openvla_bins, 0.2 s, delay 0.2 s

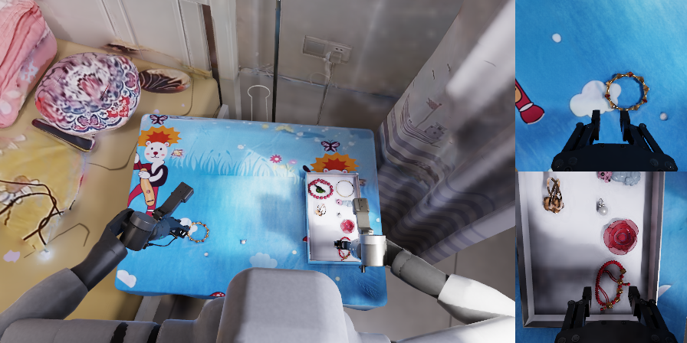R 276 222 1212, -1 11 99, 100 0 1, 46. L -230 163 1200, 22 8 97, 82 53 -23, 24. Camera 1410, 1 -42 -91

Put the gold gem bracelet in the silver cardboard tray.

136 111 122 139 130 129 163 128 128 128 128 128 128 85
